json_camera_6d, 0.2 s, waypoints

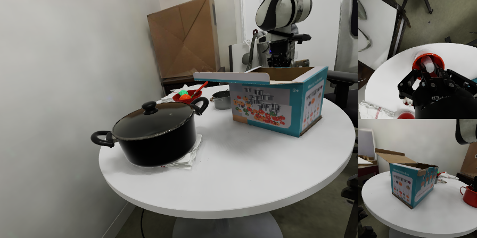R 473 -197 816, 21 89 39, 13 37 -92, 34. Camera 313, -21 -89 -40
{"arm": {"position": [0.473, -0.197, 0.816], "rotation": [0.968, -0.249, 0.039, 0.133, 0.371, -0.919], "gripper": 0.034}}

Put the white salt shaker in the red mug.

{"arm": {"position": [0.472, -0.198, 0.820], "rotation": [0.968, -0.248, 0.040, 0.135, 0.377, -0.916], "gripper": 0.000}}
